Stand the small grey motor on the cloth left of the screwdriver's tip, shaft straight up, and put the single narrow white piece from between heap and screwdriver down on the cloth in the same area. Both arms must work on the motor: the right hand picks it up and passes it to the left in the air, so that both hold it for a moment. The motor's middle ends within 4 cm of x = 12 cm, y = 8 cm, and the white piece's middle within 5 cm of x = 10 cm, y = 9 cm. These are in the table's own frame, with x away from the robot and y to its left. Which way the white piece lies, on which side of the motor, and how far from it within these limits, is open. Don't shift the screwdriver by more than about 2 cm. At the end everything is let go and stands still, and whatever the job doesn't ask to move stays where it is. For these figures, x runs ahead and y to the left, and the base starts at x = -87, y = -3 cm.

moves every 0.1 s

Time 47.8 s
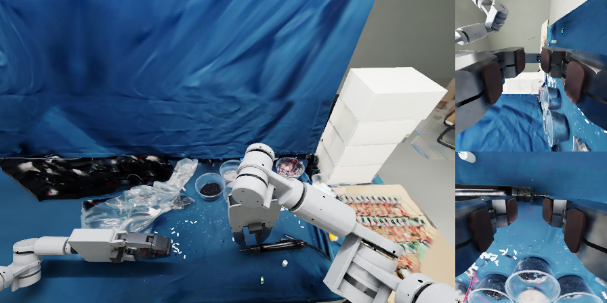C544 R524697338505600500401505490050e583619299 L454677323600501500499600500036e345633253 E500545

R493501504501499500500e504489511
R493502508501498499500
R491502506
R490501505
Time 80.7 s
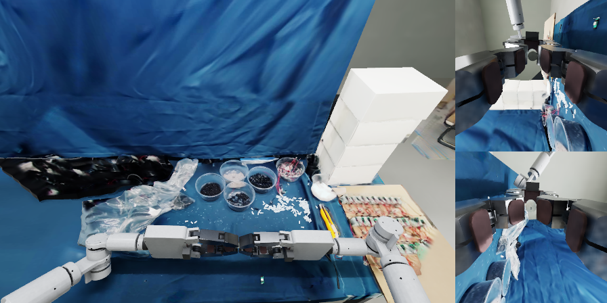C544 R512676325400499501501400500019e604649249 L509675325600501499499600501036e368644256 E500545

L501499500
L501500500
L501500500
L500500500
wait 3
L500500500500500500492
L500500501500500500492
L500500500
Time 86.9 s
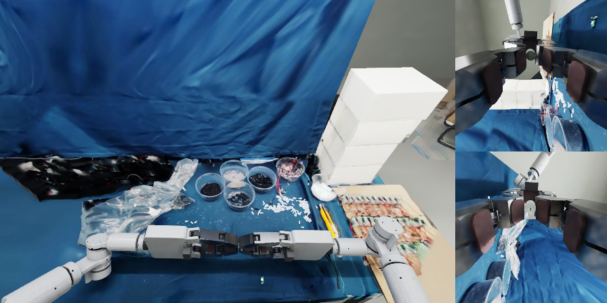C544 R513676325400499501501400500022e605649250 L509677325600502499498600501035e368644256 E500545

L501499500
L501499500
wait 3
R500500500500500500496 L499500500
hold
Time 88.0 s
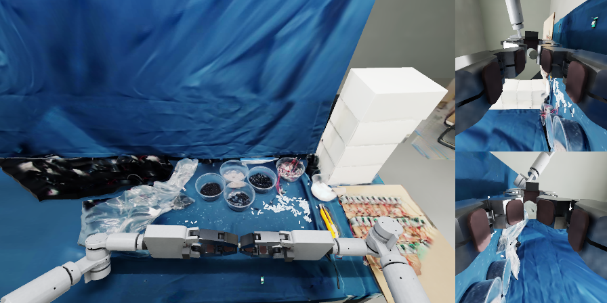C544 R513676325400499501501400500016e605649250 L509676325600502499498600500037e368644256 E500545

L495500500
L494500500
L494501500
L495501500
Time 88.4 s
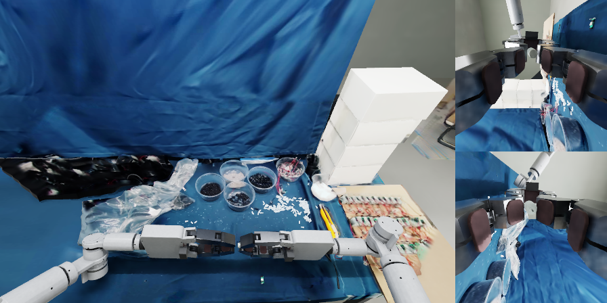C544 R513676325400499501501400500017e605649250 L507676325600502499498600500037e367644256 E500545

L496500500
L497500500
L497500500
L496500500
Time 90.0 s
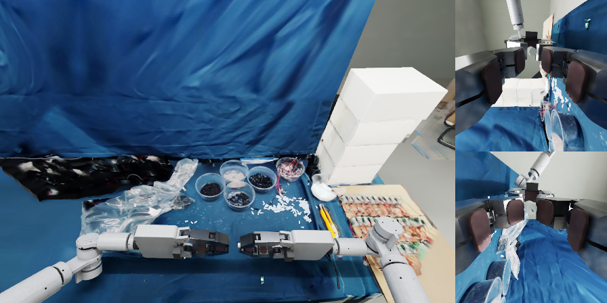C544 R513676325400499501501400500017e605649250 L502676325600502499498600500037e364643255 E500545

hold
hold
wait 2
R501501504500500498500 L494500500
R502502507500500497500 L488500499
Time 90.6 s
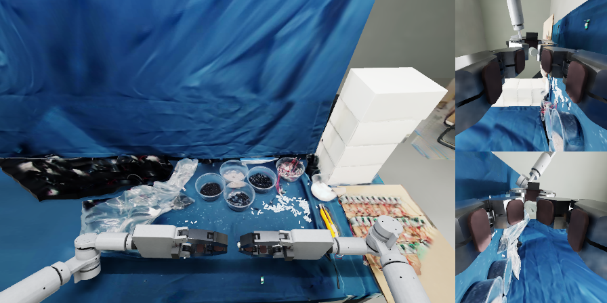C544 R512677325400500501500400500017e605649250 L501676325600501499499600500037e364643255 E500545

R503501507500500497500 L486500500
R502501505 L490501500
R500501504501500497500 L490500500
R499501504501500495500 L487500499
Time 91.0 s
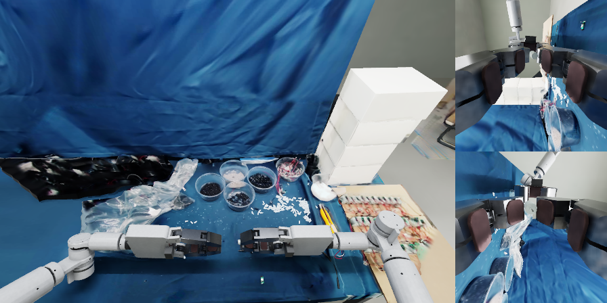C544 R513677328400505501495400500017e605648251 L495676325600501499499600500037e361642254 E500545

R499501504500500494500 L486500499
R499501504500500494500 L486500499
R498501504500500495500 L486500499
R498501503500500496500 L489501500
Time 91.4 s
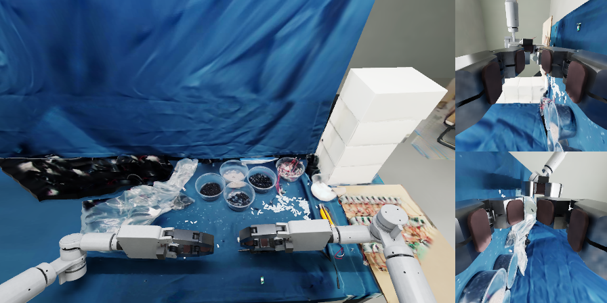C544 R513678330401513501487401500017e605648251 L489675325600501499499600500037e358641254 E500545

R499501503501500496500 L489501499
R499501503500500495500 L487499499
R498501504500500494500 L486500499
R498501504501500495500 L486500499
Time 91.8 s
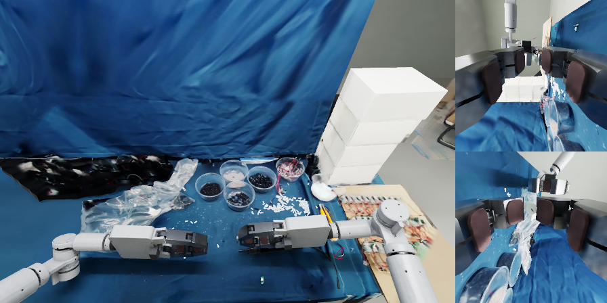C544 R512678332402522501478402500017e604648251 L484675324600501499499600501037e355639253 E500545

R498501504500500495500 L486500498
R498501503500500496500 L489500499
R498501503501500496500 L489500499
R498502503500500495500 L488500498
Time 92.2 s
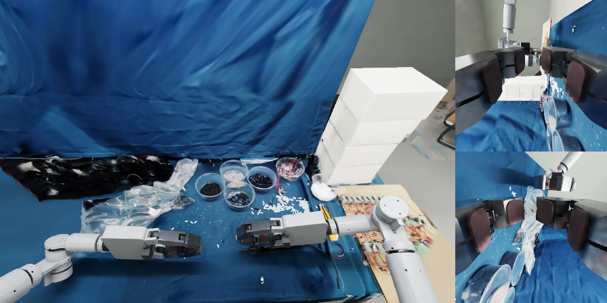C544 R512679333404528501472404500017e604648251 L479675323600501499499600501037e353638252 E500545

R498501503500500494500e504499503 L487500498
R498501504500500494500e505499503 L486499498
R499502504501499495500 L486500498
R498501503501499496500 L489500498
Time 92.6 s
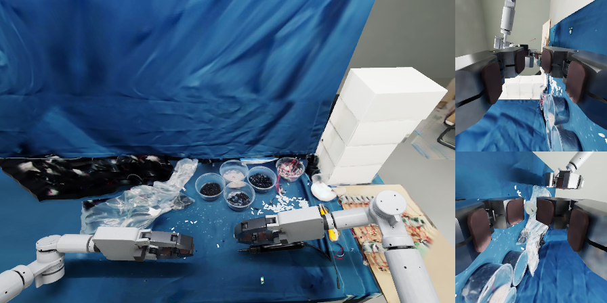C544 R510680334406535501465406500017e605648252 L473674323600501499499600501037e350637251 E500545

R498501503500500495500 L489500498
R498502503500500495500 L487499498
R498502503500500495500 L486500498
R498502504500500495500 L486500497
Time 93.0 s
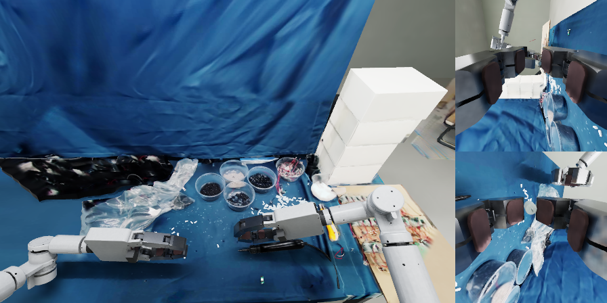C544 R510681336410543501457410501017e604647255 L467674321600501499499600501037e347635250 E500545

R497501504501500495500 L487499497
R498501503500500496500 L489500498
R498501502500500496500 L489500498500500500505
R498502503500500495500 L487499497500500500505
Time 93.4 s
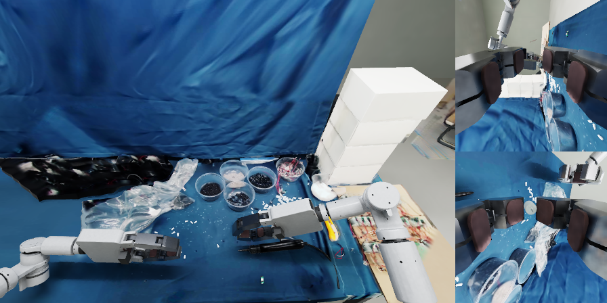C544 R509682337413550501450413501017e603647257 L462674320600501499499600501040e345634249 E500545

R497502503500500494500e503497508 L486499497
R497501504501500494500e504497508 L487500498
R498502503501499495500 L487500497
R498501503500499496500 L489500498
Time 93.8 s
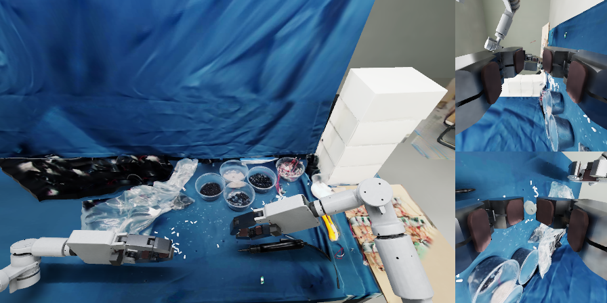C544 R508683339417556501444417500017e603646260 L456673319600501499499600501040e342632248 E500545

R497503504500500493500 L489500498
R496505506500500490500 L487499497
R495503505501500491500 L488499497
R494504506501500489500 L494500499
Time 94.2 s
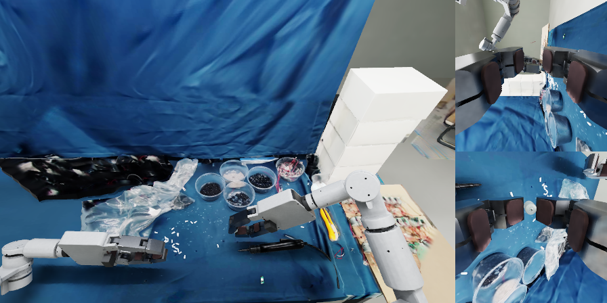C544 R507686341427568501432427501017e600643266 L452673318600501499499600500040e341631248 E500545

R493507507500499486500e492489527
R493508508500499485500e492486530
R494509507501499485500
R494508506501499485500
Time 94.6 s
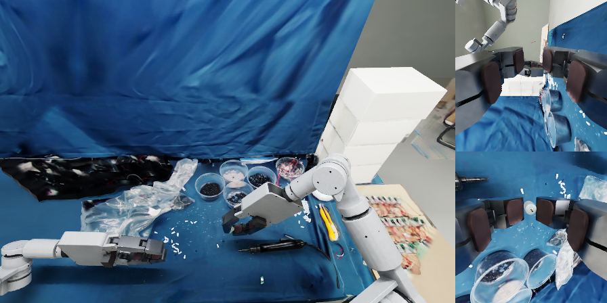C544 R504690344444583501417444501017e595638278 L452673318600501499499600500040e341631248 E500545

R493509506501500485500
R493509505501500485500e486480528
R494510504500499485500e487477530
R496511505500499485500
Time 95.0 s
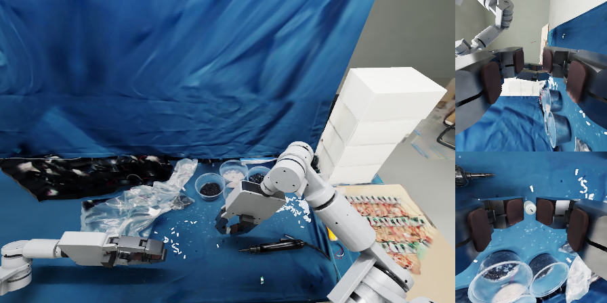C544 R502695346464593500407464501017e587629289 L451673318600501499499600500040e340631248 E500545

R495510504501499485500
R495510502501499485500
R495510502500500486500e476471522
R497506502500500492500e494478520
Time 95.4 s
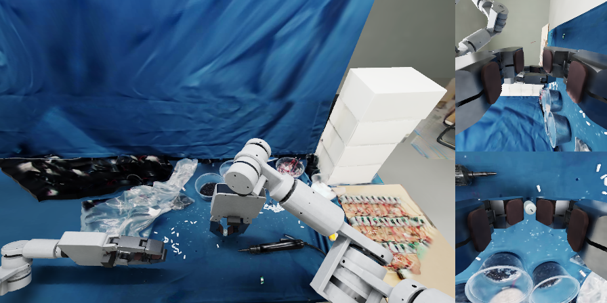C544 R500699346484599500401484501017e576619297 L451673318600501499499600500040e340631248 E500545

R501505504501499495500
R500509502500500494500
R498509501500500494500
R498508500500500495500e494484511
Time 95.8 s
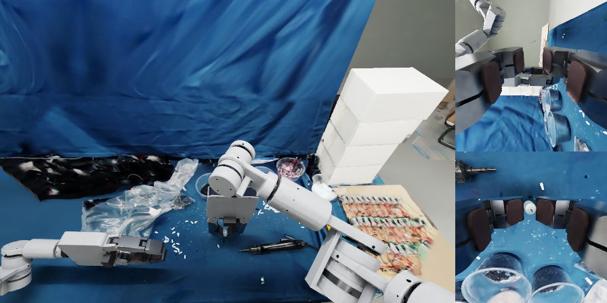C544 R500703347492600500400492501017e572615299 L451673318600501499499600500040e340631248 E500545

R499505500500500497500e501486512
R502504504
R501506502
R500506500
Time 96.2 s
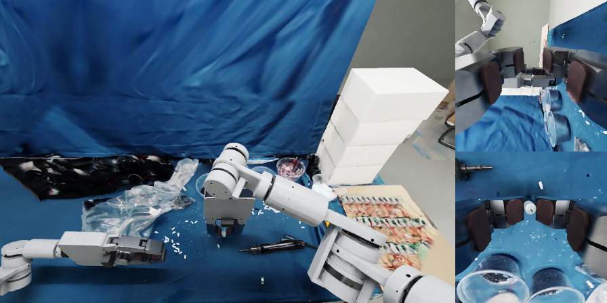C544 R499705347494600500400494501017e572611302 L451673318600501499499600500040e340631248 E500545

R500505500e506495507
R500505500e508493508
R502504503
R501504501
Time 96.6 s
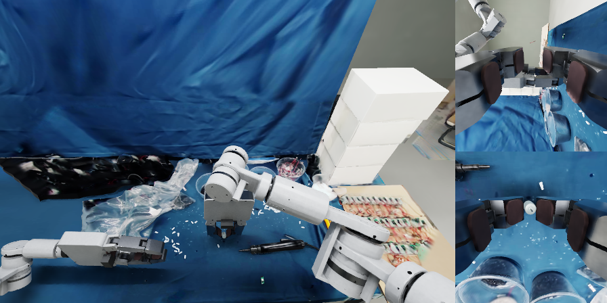C544 R499707347494600500400494501017e574610304 L451673318600501499499600500040e340631248 E500545

R501504500
R500503500
Re505494506
R500502500e506493507
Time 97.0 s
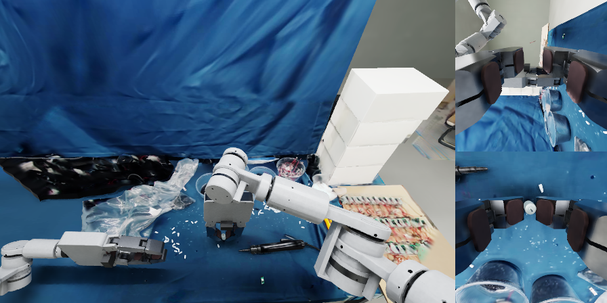C544 R499709346494600499400494501017e574610304 L451673318600501499499600500040e340631248 E500545

R502502502
R501502501
R500502500
R500502500
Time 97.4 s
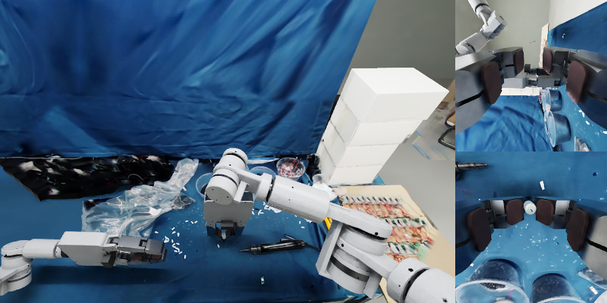C544 R499709347494600500400494501017e575609305 L451673318600501499499600500040e340631248 E500545

R500502500
R500502500e504496504
R500503500e504495505
R502502502
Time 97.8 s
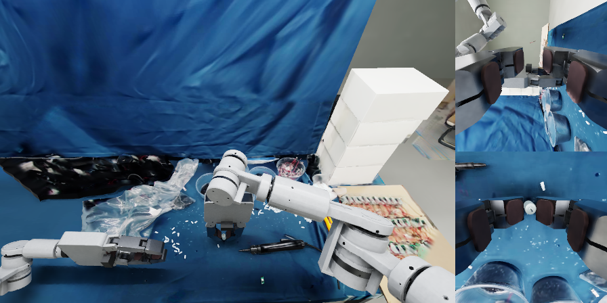C544 R499711347494600500400494501017e576608306 L451673318600501499499600500040e340631248 E500545

R501502501
hold
R501502500
R500502500
hold
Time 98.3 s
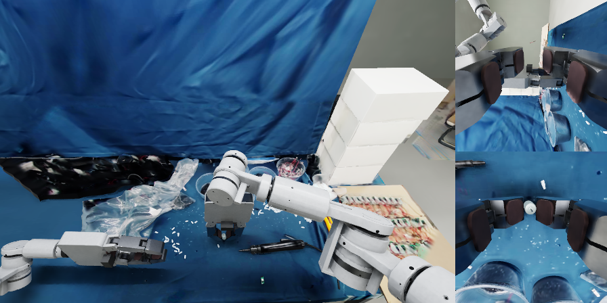C544 R499711347494600500400494501017e576608306 L451673318600501499499600500040e340631248 E500545

hold
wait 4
R500501500
R500501500500500500505
R500500500500500500505
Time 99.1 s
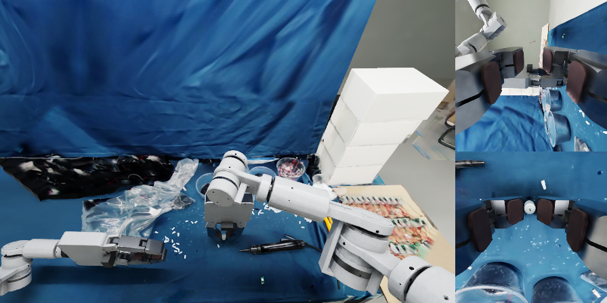C544 R499712347494600500400494501020e576608306 L451673318600501499499600500040e340631248 E500545

hold
hold
R500500500500500500505
R500500500500500500505e502495504
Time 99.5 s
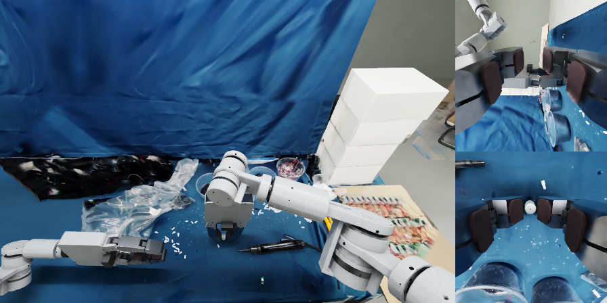C544 R499712347494600500400494501023e576608306 L451673318600501499499600500040e340631248 E500545

Re502494505
R502499502
hold
R500500500
R500500500500500500506
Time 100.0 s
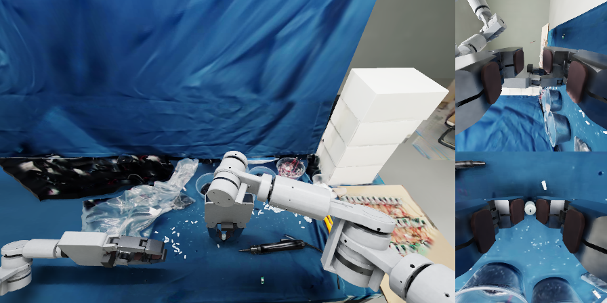C544 R500712347494600500400494501026e577607307 L451673318600501499499600500040e340631248 E500545

R500500500500500500505
R500499500
hold
R500499500500500500505
R500500500500500500506
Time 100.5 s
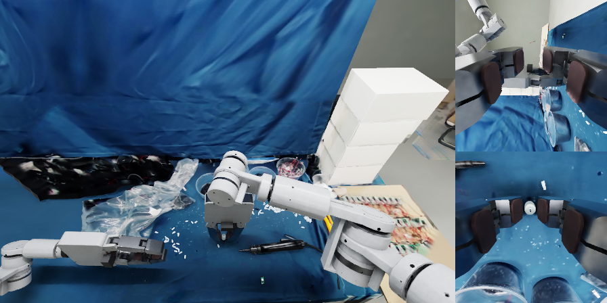C544 R499712347494600500400494501032e577607307 L451673318600501499499600500040e340631248 E500545

R500500500
R500499500
R500499500500500500507
R500499500500500500508
hold
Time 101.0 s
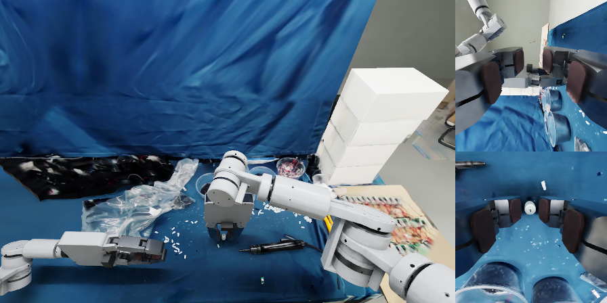C544 R500711347494600500400494500038e577607307 L451673318600501499499600500040e340631248 E500545

R500499500500500500505
R501486500500500500505
R502474500
R507466500500500504500
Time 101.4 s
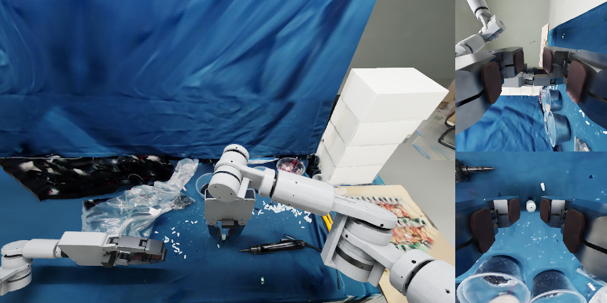C544 R500704346493600500400493500042e580606309 L451673318600501499499600500040e340631248 E500545

R512462499500500507500
R518467500500500512505
R521472499500500516505
R527477498500501516500e562531479
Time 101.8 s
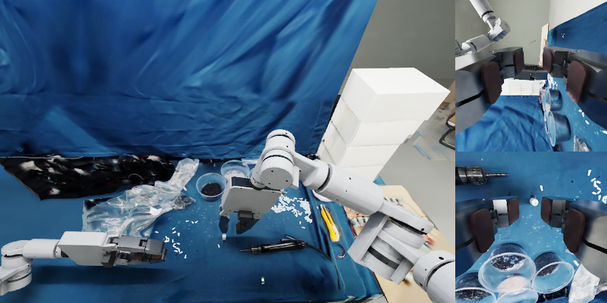C544 R507691346477597500403477500045e599609309 L451673318600501499499600500040e340631248 E500545

R530480497500501516500e559532470
R518489497500501510500
R509498500500501504500
R503499499
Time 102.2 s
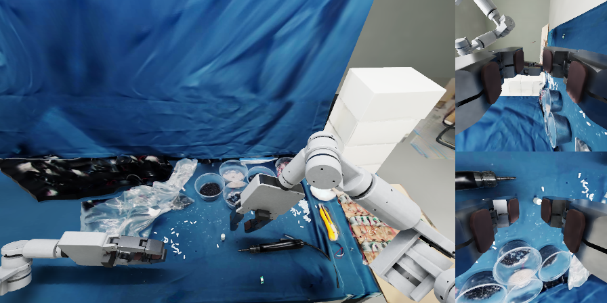C544 R514685345462593501407462500045e615618301 L452673318600501499499600500040e340631248 E500545

R504499500
R502499500500500501500
R502499500
R503499500500500501500
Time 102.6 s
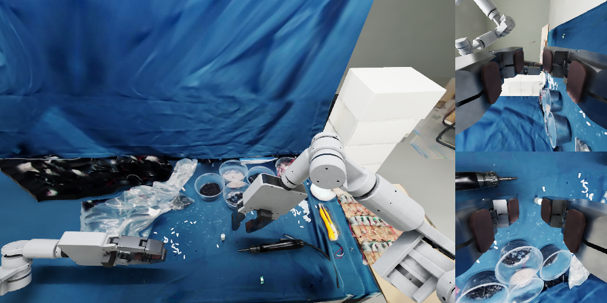C544 R516685345461592501408461500045e617619300 L451673318600501499499600500040e340631248 E500545

R502499500
R502499500500500502500
R502499499
R504500500
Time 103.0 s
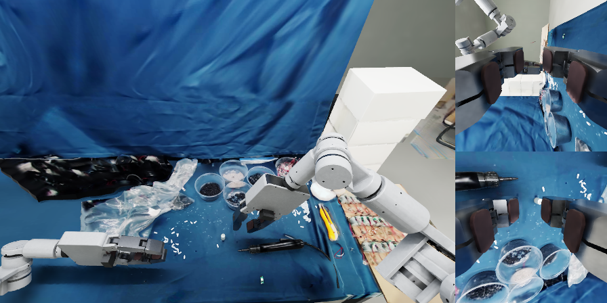C544 R516684345459591501409459500045e619619299 L451673318600501499499600500040e340631248 E500545

R502499500500500501500
R502499500e500506494
R502499500500500501500e499506494
hold
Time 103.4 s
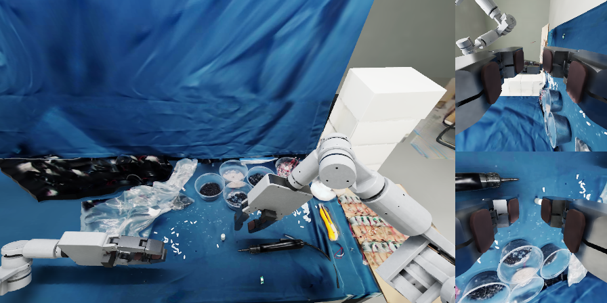C544 R517684344458591500409458500045e619621297 L451673318600501499499600500040e340631248 E500545

hold
hold
hold
hold
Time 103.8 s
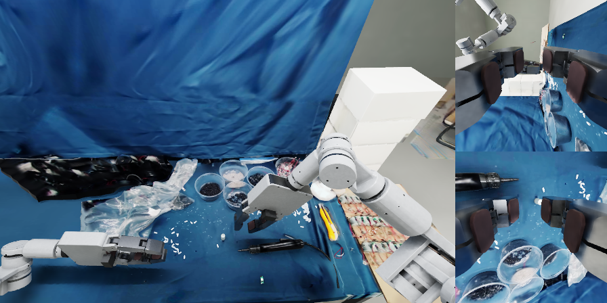C544 R517684344458591500409458500045e619621297 L451673318600501499499600500040e340631248 E500545

hold
hold
hold
hold
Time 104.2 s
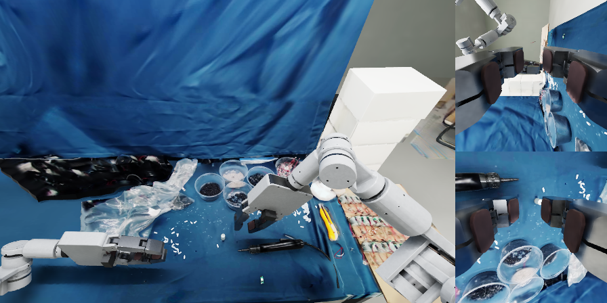C544 R517684344458591500409458500045e619621297 L451673318600501499499600500040e340631248 E500545

hold
hold
hold
hold
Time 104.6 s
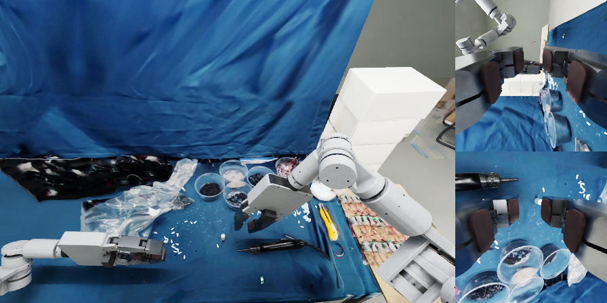C544 R517684344458591500409458500045e619621297 L451673318600501499499600500040e340631248 E500545

done
